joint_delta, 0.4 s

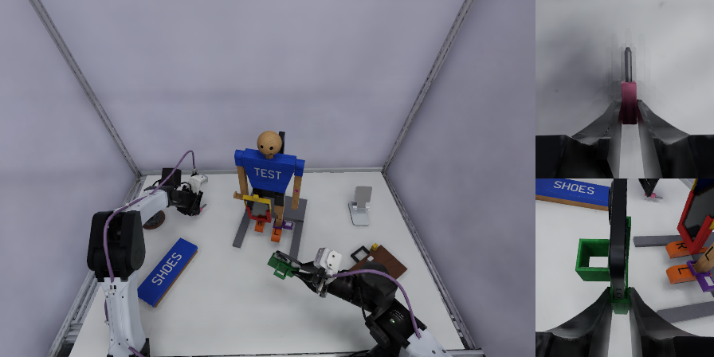R joints 31 37 19 9 -30 -14, 200 -99 201, 49 87 -11, 87 -47 17, 16. L joints -1 128 95 -25 20 27, 524 258 35, 51 -35 -79, -56 -83 1, 12. Camera -79 -18 836, 69 -1 -72, -2 -100 0

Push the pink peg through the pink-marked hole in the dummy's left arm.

R500500500500500500484 L473499554378611699488
